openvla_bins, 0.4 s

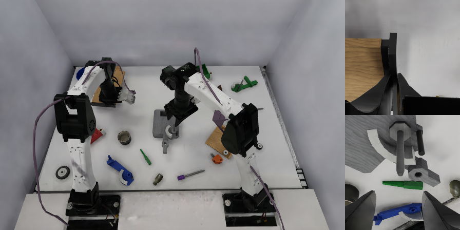R 6 23 819, -2 54 84, 62 67 -42, 44. L -313 -56 957, 1 51 86, -9 86 -50, 6. Camera 852, 1 -53 -85

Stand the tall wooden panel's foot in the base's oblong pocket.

128 128 128 128 128 128 122 127 130 130 130 127 126 0
